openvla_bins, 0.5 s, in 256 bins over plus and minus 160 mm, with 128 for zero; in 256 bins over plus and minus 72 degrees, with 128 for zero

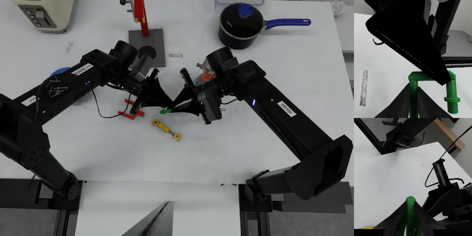R -15 -27 639, -89 39 22, -44 -82 -36, 9. L -25 -43 666, 87 47 14, -33 78 -53, 8. Camera 769, 1 -31 -95

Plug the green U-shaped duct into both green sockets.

127 128 128 128 128 128 0 128 128 128 128 129 128 56
